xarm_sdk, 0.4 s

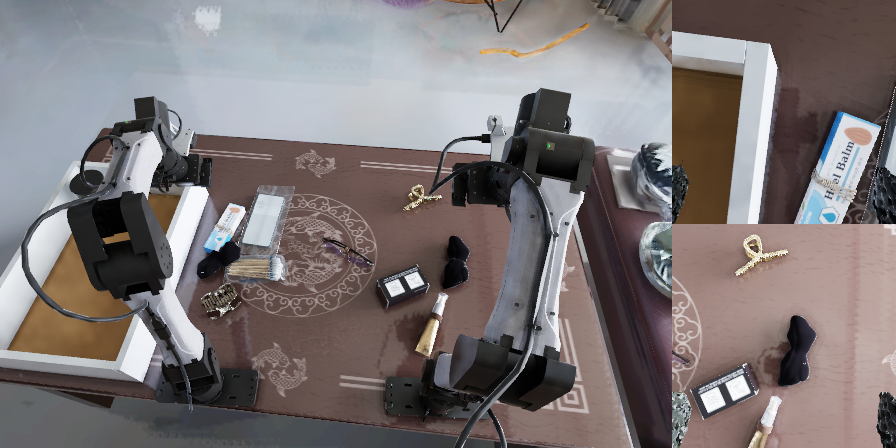R 281 -277 313, 49 -1 -87, -1 -100 0, 94. L 418 333 147, 37 3 -93, 6 -100 -1, 93. Camera -158 -44 858, 55 3 -83, 5 -100 -1
right.set_servo_cartesian([281.0, -276.9, 313.3, 179.8, -29.3, -0.7])
right.set_gripper_position(850)
left.set_servo_cartesian([418.4, 332.5, 147.3, -179.7, -21.6, 3.3])
left.set_gripper_position(842)

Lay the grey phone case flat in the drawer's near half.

right.set_servo_cartesian([281.0, -276.8, 313.4, 179.8, -29.3, -0.7])
left.set_servo_cartesian([403.5, 269.5, 121.9, -179.6, -13.2, -0.1])
left.set_gripper_position(848)
